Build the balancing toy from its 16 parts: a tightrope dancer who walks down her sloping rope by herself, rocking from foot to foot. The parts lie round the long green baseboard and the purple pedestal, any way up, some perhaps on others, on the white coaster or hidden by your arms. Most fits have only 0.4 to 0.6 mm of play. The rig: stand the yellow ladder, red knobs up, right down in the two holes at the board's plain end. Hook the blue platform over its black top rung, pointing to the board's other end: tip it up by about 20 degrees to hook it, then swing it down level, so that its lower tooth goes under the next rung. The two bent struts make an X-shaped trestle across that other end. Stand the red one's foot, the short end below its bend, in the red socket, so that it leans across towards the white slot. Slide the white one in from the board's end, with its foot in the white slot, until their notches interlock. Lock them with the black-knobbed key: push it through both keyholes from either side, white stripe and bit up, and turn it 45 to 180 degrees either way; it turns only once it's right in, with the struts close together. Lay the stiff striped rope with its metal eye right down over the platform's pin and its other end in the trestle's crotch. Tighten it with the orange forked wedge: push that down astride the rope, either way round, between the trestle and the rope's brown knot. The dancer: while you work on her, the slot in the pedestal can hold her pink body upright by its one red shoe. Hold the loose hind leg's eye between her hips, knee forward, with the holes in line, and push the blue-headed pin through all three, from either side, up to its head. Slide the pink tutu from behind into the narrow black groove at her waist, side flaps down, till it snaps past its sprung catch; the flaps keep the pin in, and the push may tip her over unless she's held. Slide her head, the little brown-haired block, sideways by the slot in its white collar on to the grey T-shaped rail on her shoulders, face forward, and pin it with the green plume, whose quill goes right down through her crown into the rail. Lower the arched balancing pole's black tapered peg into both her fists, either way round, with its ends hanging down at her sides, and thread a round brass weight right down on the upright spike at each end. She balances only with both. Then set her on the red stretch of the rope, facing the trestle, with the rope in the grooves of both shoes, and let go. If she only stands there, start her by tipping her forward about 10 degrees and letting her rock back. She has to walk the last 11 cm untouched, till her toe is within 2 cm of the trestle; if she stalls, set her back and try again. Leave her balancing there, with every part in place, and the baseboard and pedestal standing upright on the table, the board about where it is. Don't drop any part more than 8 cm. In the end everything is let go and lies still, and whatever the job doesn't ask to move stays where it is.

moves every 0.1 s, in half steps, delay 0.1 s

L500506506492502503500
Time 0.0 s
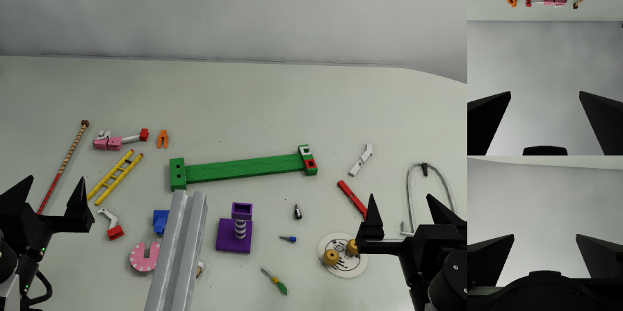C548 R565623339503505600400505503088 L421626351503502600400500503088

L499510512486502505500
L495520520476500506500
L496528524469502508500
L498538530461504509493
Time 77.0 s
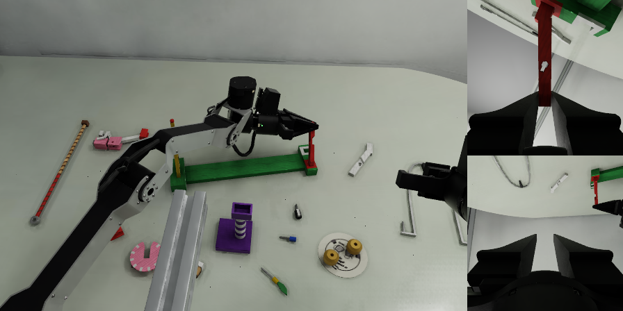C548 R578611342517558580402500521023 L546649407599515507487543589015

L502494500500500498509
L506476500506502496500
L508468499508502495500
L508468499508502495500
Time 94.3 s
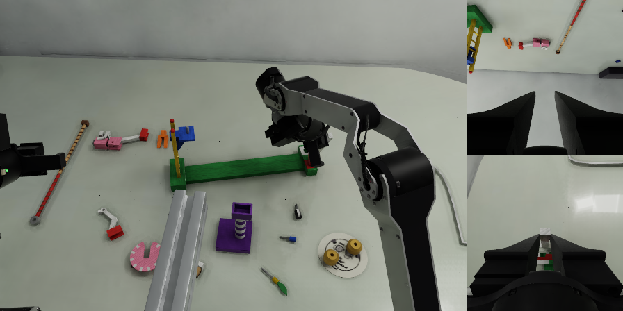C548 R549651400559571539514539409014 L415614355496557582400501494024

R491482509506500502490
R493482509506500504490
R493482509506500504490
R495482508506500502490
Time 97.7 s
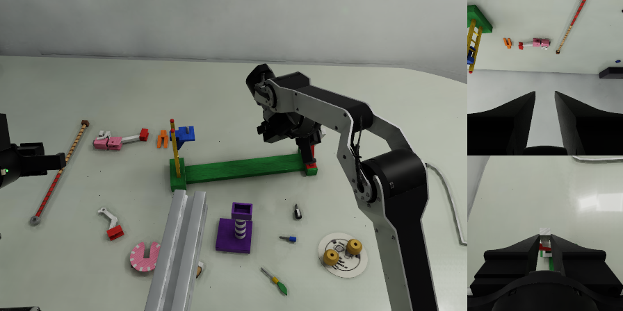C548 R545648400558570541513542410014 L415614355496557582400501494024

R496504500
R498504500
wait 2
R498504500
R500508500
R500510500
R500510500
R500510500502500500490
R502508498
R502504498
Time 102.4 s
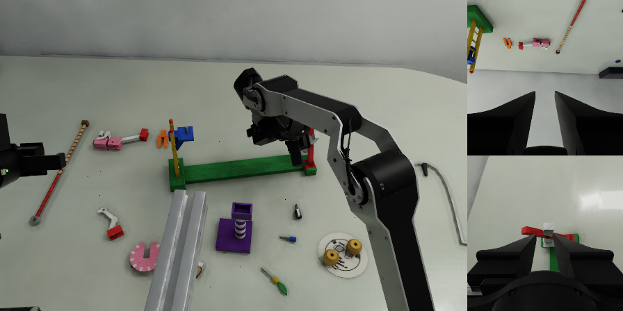C548 R540649400557570543514543411024 L415614355496557582400501494024

R516508499
R512506499
R510506497
R506502498
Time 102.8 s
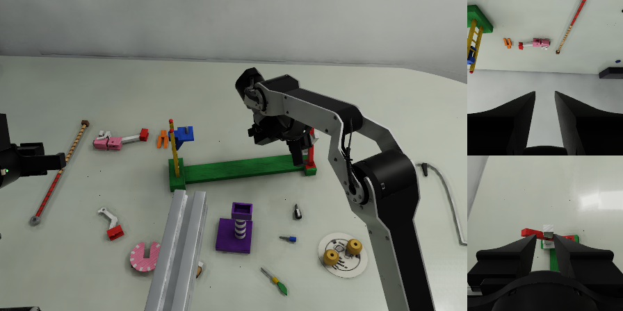C548 R541649400557570542514543411024 L415614355496557582400501494024

hold
hold
hold
R492488497 L513498515494500496500
R483478491 L526496530489498493500
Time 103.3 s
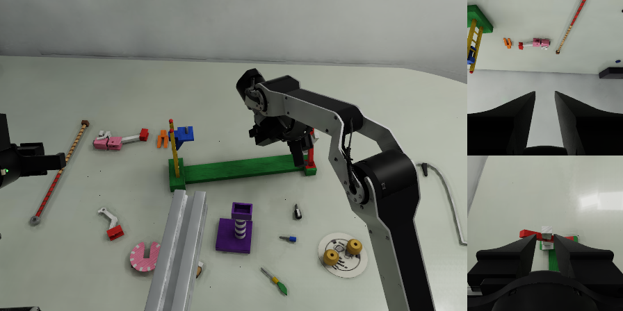C548 R541649400558570541514541410024 L415613355495558582400502493024

R479458491 L546498549483498491500
R475442492 L560504556481500491500
R480448497 L551508544484504495500
R486450499504500504495 L557514540486504499500
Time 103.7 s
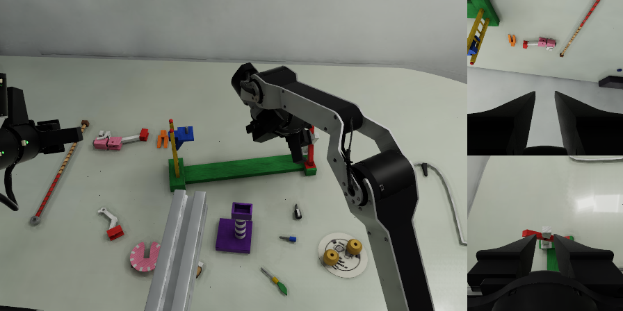C548 R539642398559570540514541410024 L422612364496564576401507489024

R494450498502502506495 L561514544486500499500
R496448498503502508500 L574514549486502499500
R496460500505502508500 L554514532488504501500
R498472502503502512500 L558518528490504503500
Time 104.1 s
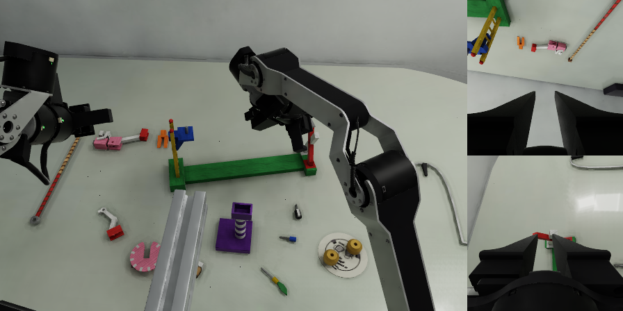C548 R539634397558571541512542410020 L431613371496570572401508486024

R502478500499502516500 L564518529490500503500
R508474501497502516500 L579520534490502501500
R508478501499502510500 L560518524492502503500
R508490503501502516495 L560522520492502505500
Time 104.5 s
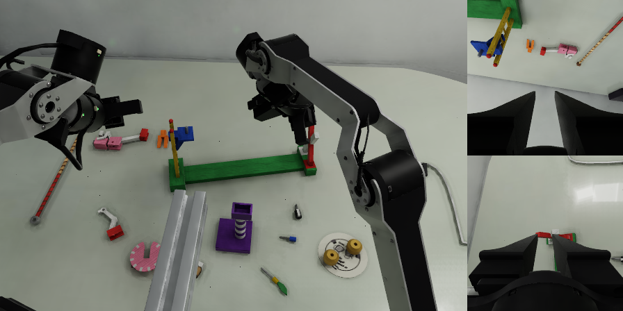C548 R539630397552576539508541409020 L441615376494573569402507484024

R508506503500502522495 L568522519494500504500
R516508505498504524500 L582524522494502504500
R514504503499504516500 L561522514494504504500
R514506503499504516500 L563524509496504504500
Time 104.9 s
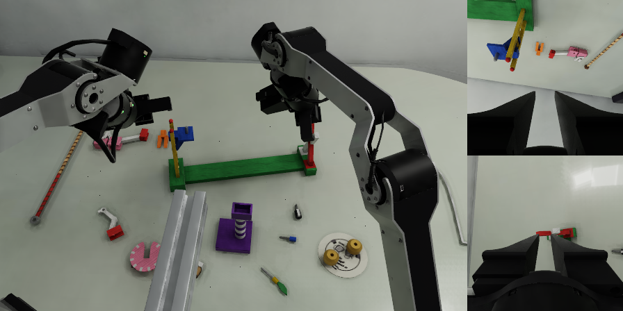C548 R541632398543582537502540409016 L451617379492574567402505482024

R510514501498504524500 L569526509498500504500
R514514503498504526500 L583530508496502504500
R516506503499504516500 L560526504496504504500
R514506503499504516500 L562526501498504506500
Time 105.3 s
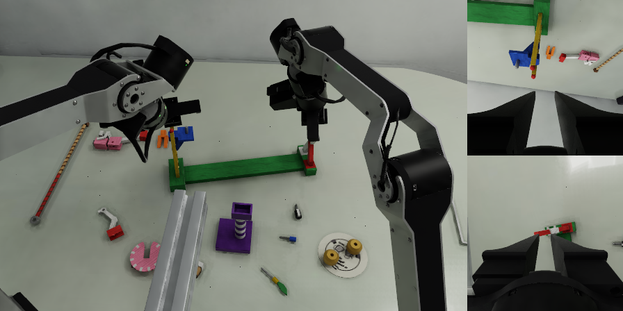C548 R543634398531588535494539408016 L463622381490574566402503481024

R510512503498502522500 L568526499
R512516503496502526500 L584532498500502506500
R516508501497504516500 L560526496498504506500
R516508503499504516500 L562530491498504506500
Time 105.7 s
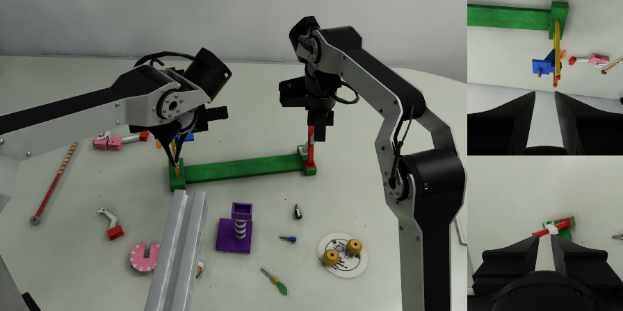C548 R545637399519593532487535407016 L474625382488573567402501481024

R510512503498504522500 L567530489502502506500
R514514503498504526500 L581534486502504506500
R514508503499504516500 L559530486500504504500
R516510503497504516500 L557530484502504504500
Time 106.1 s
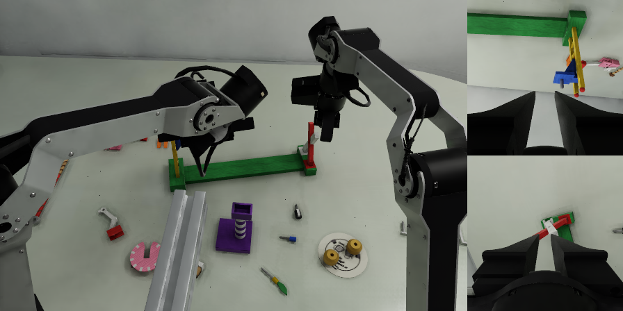C548 R547639399507595531481532407016 L485630380486572568402500480024

R510514503498502522500 L563530481504502506500
R514518505498504526500 L576536476504504506500
R516512501497504516500 L557530480502506504500
R516512503497504516500 L554532476502506504500
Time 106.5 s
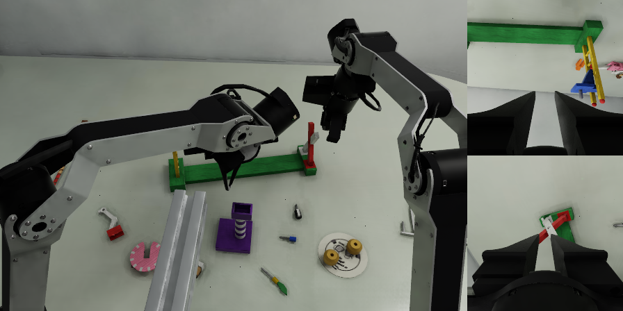C548 R549641400494595530475527407016 L495634377485570570402498481024

R510514503498502522500 L560532476506502504500
R514518503496504524500 L574536469506504504500
R516516501495504516500 L554532472502506506500
R514516503497504516500 L550534470502506506500
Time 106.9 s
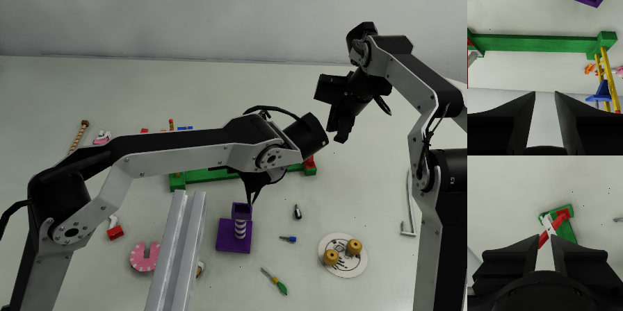C548 R551643400482594528470522407016 L505639373485566573402498481024

R510516503498502522500 L556534466506504504500
R514518503496504526500 L565540459508506503500
R516516503495504516500 L548532466504506504500
R516516505497504516495 L546534465504506504500
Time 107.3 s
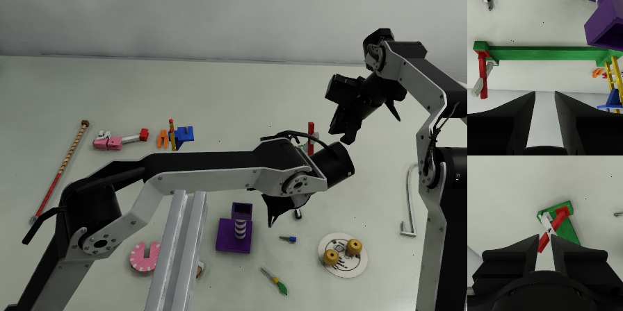C548 R553646401469591527466516407016 L514644368485563576402498483024

R510514505498502522495 L551534460508506501500
R514514505498504526500 L561540451508506501500
R516512505497504516500 L543534461504506504500
R516514505497504516500 L543536461506508504500
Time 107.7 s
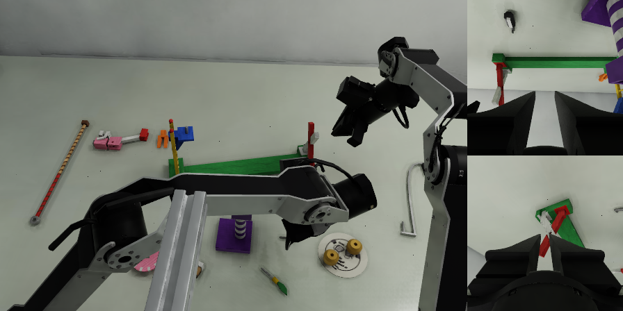C548 R555648401457587526463509408012 L522649362487559579401499485024

R510514505496504524500 L547538458510506501500
R512516505496504526500 L551544454510506499500
R522522504494506531500 L550558464508510501500
R525524506495506536500 L545566479508510501500
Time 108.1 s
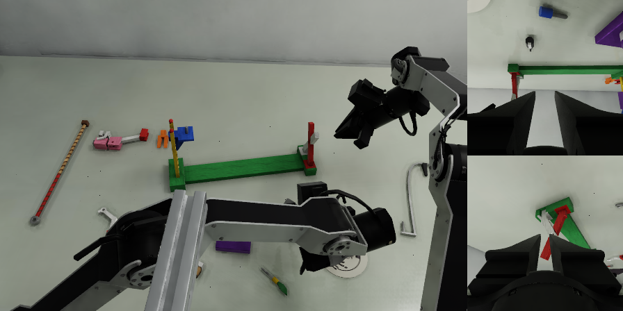C548 R556650402442578525461501408012 L530655356490554584401501487024

R529528506493506539500 L528566504506506502500
R531532506493506539500 L512562525
R531532508493506539500 L499550540
R529532508491508539500 L490540551
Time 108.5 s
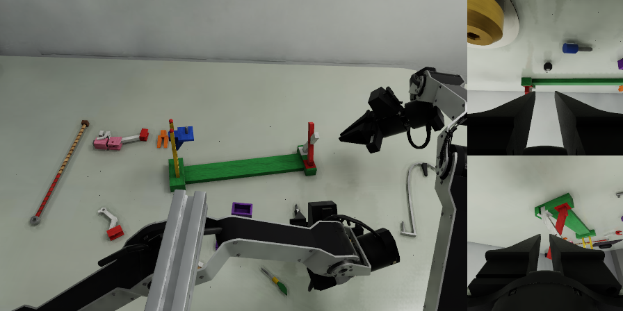C548 R560654403424561524461487409012 L535665359493551586400501491024

R513536513493508535500 L489526537
R499540514494506529500 L489514517
R475538514495502520495 L496508504
R459534515497500512495 L500506500
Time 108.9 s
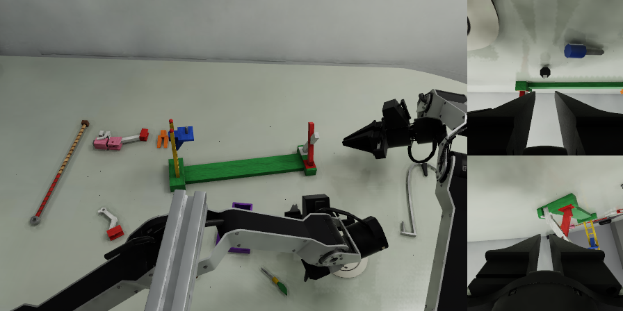C548 R562661405415546526460475412008 L533668364491551586401501490024

R457524511499498508500 L502504498
R456514505 L502504498
R462510503 L502504498
R466506500
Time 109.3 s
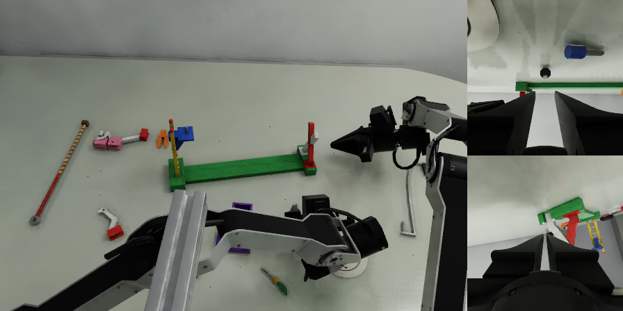C548 R555665407414544525461473412004 L533668364492551586401501490024

R470500502
R474498502
R482498501
R482498499500500502496
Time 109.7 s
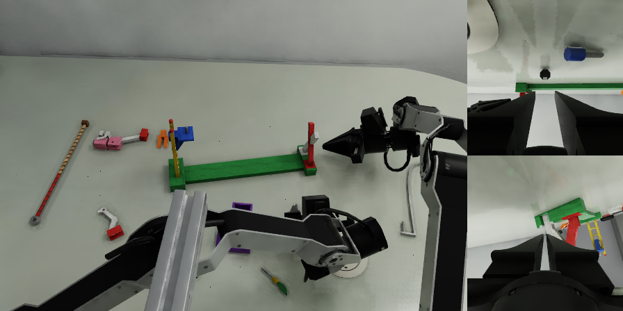C548 R552666408414544525461473412004 L533668364491551586401500490024

R482498499
R478498498
R480498499
R486496499
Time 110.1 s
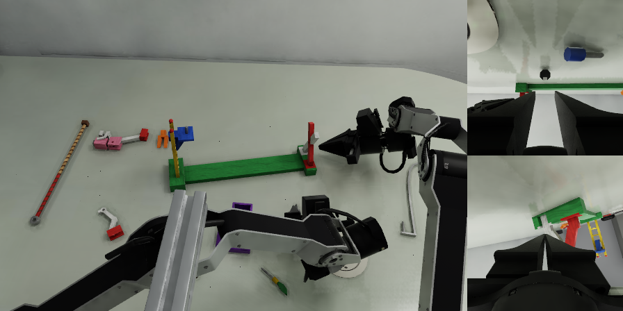C548 R549667408414543526460473412000 L533668364491551586401500490024

R492496501
R496496500
R496496500
R496496500
R496496500
R496496500
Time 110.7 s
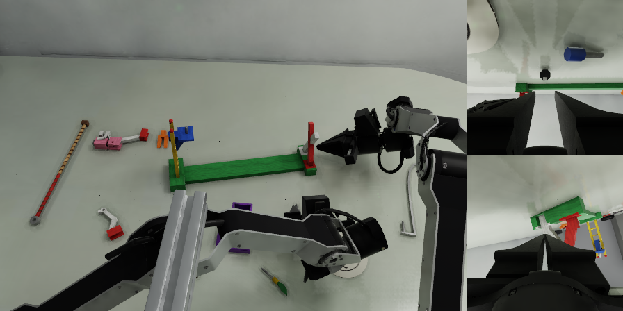C548 R549667408413543525461473412000 L533668364491551586401500490024

hold
hold
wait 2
L500510500
L498518500502500502500
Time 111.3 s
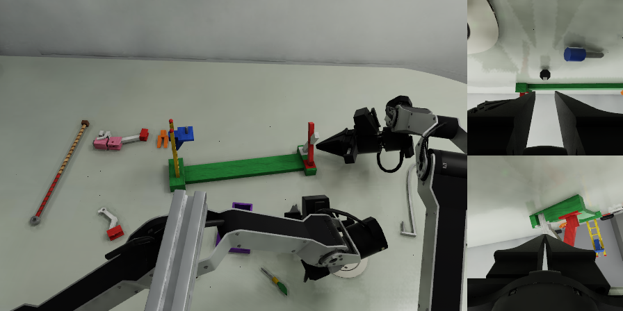C548 R548666408413543525461473412000 L533669364492551586401501490024

L498516500
L496518500
L498516500
L498516500
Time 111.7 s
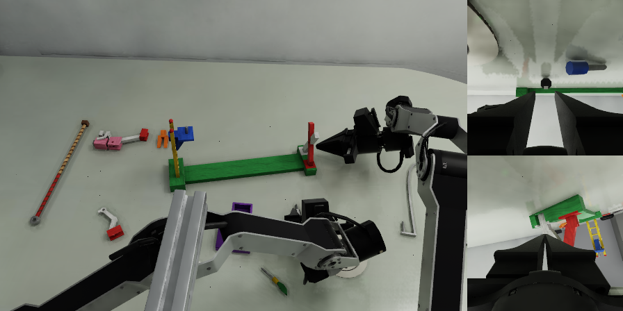C548 R548666408413543525461473412000 L533672364492551586400501490024

L498516500
L498516500
L498516500
L498512500
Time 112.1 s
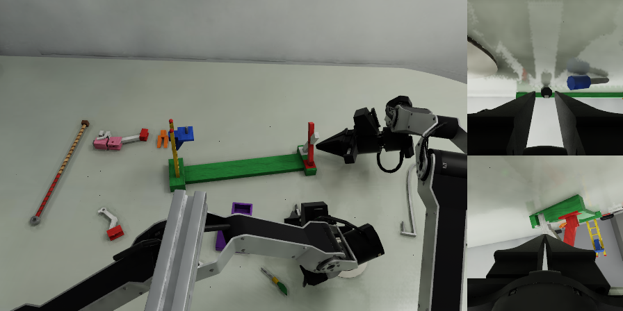C548 R548666408413543525461473412000 L534675364492551586400501490024

L496506500500500500475
L496502500500500500475
L498498500502498502488
L498498500500498502488
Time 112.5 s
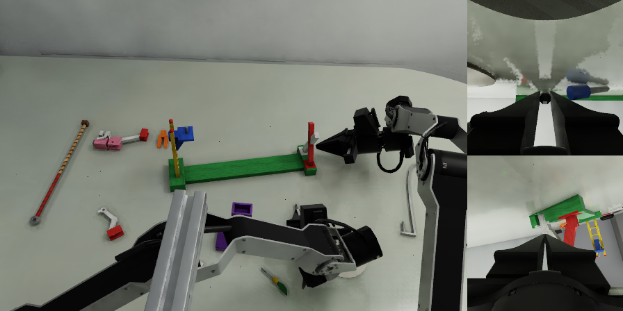C548 R548666408413543525461473412000 L533676364492551586400500490012

L498498500500500500488
hold
hold
hold
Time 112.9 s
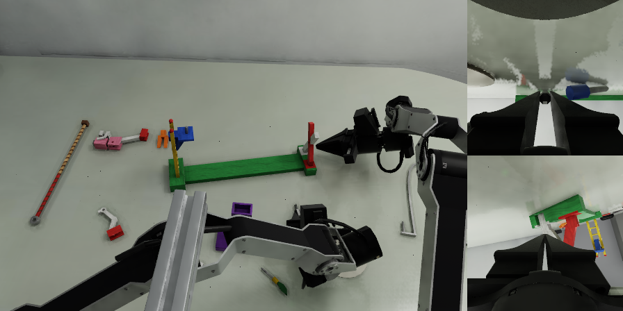C548 R548666408413543525461473412000 L533676364492551586400500490012

hold
L502486500
L502472500
L502460504496502500490
L505450510494506498490
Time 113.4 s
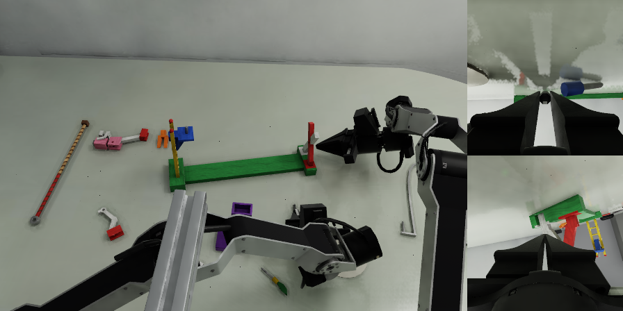C548 R548666408413543525461473412000 L532674364491552585400497491012

L507444520488510497490
L504444530482512497490
L501450540478516500490
L499454546474520502490
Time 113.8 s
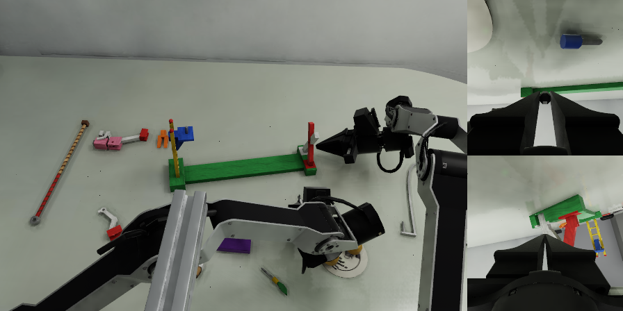C548 R548666408413543525461473412000 L534666366499563578400494503012

R498500500 L498458550476520500490
R496502498 L496460550480522497490
R492502497 L494468549488526495490
R488502497 L492474549493528492490
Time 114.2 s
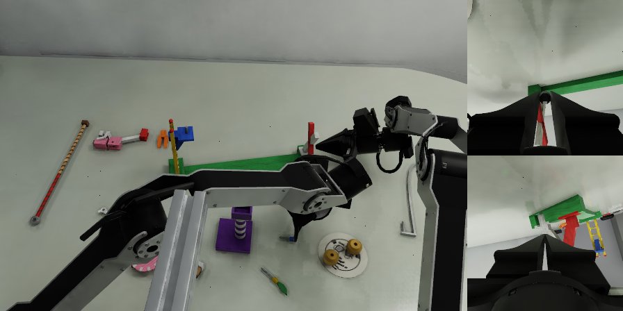C548 R548666407413543526461473412000 L535661373512574566403494523012

R488500497 L487482545499530490490
R488500497 L485486543505530488490
R490500497 L481490540507532487490
R490500499 L481490540507532489490
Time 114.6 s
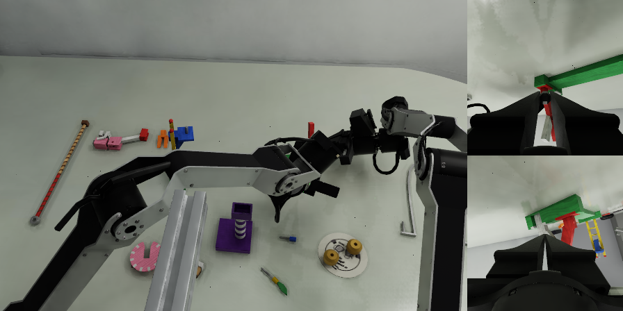C548 R545666407413542525461473412000 L535660380533572561412499548012

R492500499 L481488540505532490490
R494500498 L483488541507532487490
R496502498 L481490543507532487490
L479496544507532489490
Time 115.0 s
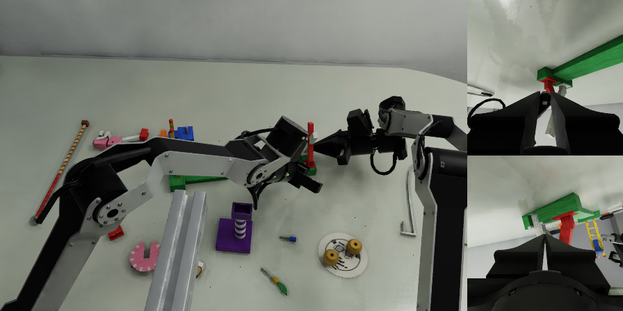C548 R544666407413542525461473412000 L534659385553567552428503569012

L479494544507532489490
L481494545507532489490
L481496545507532489490
L481502545505532492490
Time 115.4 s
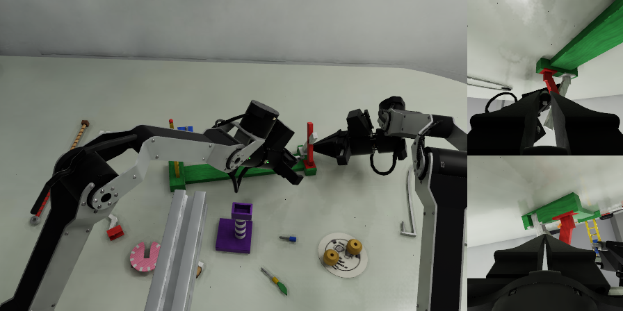C548 R544666407413542525461473412000 L532658390570560539449503586012

L481502545505532492490
L483502547505532490490
L485504545505530492490
L487506541504524494490
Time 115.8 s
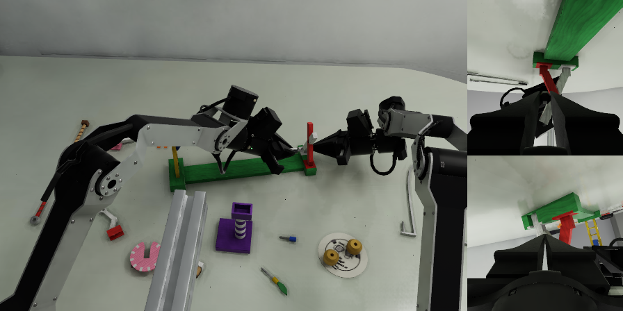C548 R544666407413542525461473412000 L531657396582554522473502596012

L490506531502514496490
L498504524502510496490
L505502518502512496490
L507502516502510496490
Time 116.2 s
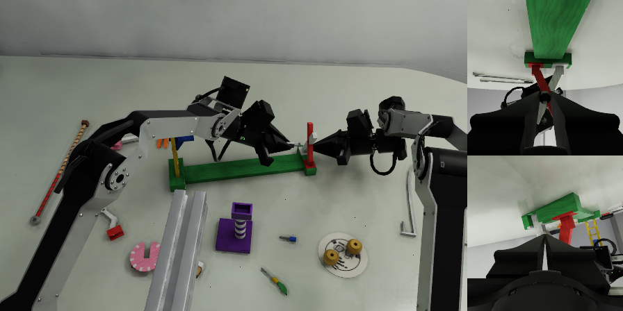C548 R544666407413542525461473412000 L531657400585551514483501599012

L509504511
L510504505502502498490
L514502503
L510500501
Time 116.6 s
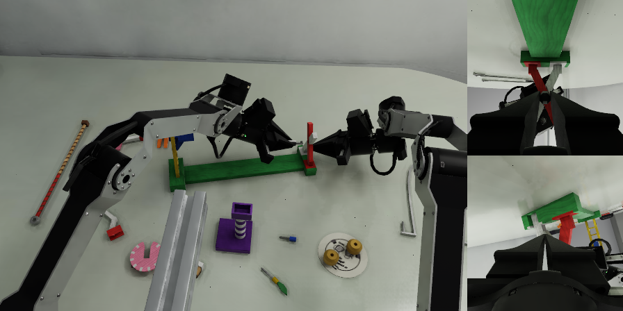C548 R544666407413542525461473412000 L532658402586550513485501599012

L508498499
L506498498
L504498500
hold
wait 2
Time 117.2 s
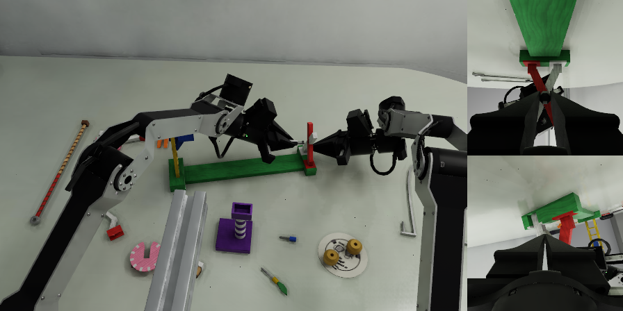C548 R544666407413542525461473412000 L532658402586550512485500599012

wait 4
L502496500502498498490
L502498500502498496490
L500502498500496496490
L500502498500496494490
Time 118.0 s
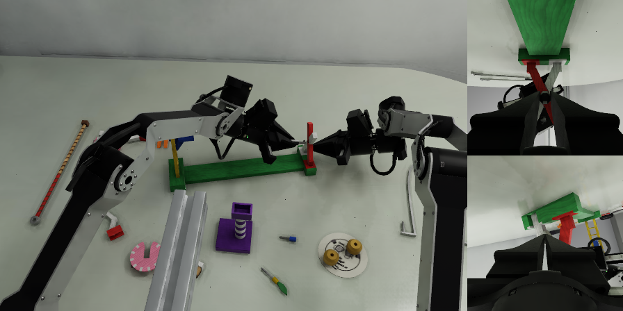C548 R544666407413542525461473412000 L533658402587548514485500599012

L500498496502494494490
L500496496502494494490
L500496496502494494490
L500496498504494494490
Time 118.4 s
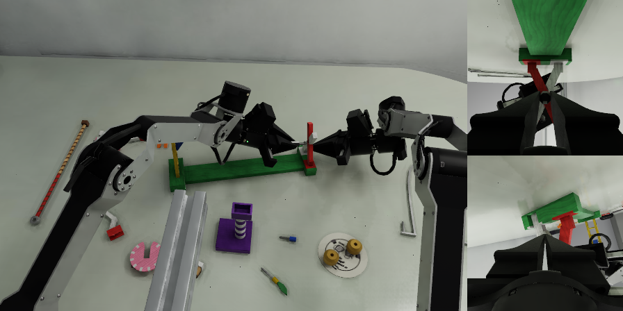C548 R544666407413542525461473412000 L534658401589543517482500598012

L500498498504494494490
L500498496502494494490
L498498496502494494490
L498498498502496496490
